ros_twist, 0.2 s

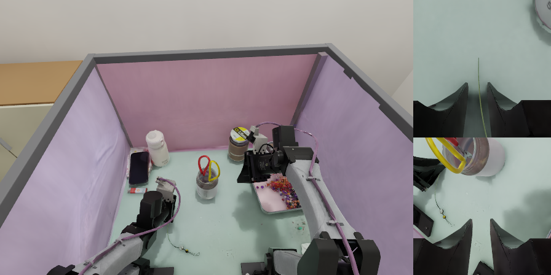R 256 -130 188, 39 60 -70, 36 -80 -49, 21. L 245 136 19, 77 -25 -58, -31 -95 0, 23. Camera -109 -3 806, 67 -2 -74, -4 -100 -1

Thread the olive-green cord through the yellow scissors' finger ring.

right_twist: {linear: {x: 0.000, y: 0.000, z: 0.000}, angular: {x: 0.00, y: 0.00, z: 0.00}}
right_gripper: {position: 0.021}
left_twist: {linear: {x: 0.008, y: -0.006, z: 0.001}, angular: {x: -0.01, y: -0.01, z: 0.00}}
left_gripper: {position: 0.000}
